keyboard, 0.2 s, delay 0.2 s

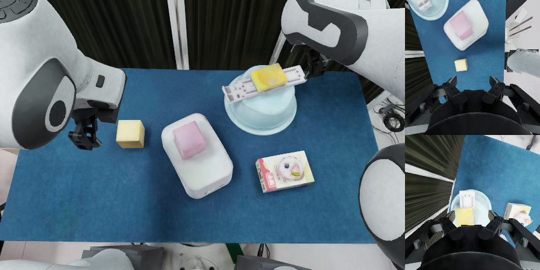R 287 641 476, -2 100 2, 30 2 -95, 85. L -218 541 240, -3 100 2, -12 1 -99, 85. Camera 849, 1 93 37, 100 -1 0

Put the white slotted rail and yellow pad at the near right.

R> s1
